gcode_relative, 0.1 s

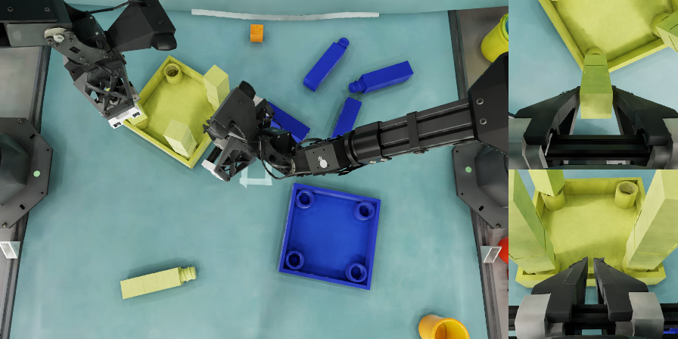R 85 80 41, 46 70 -55, 84 -55 0, 4. L 108 221 121, 0 0 -100, -86 -51 0, 30. Camera -131 7 668, 21 -1 -98, 0 -100 1

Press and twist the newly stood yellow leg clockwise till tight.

T1 G91 G1 X0.0 Y0.0 Z0.0 A0.0 B0.0 C0.0 S4.5
T2 G91 G1 X0.0 Y0.0 Z0.0 A-0.3 B0.3 C-4.7 S19.3
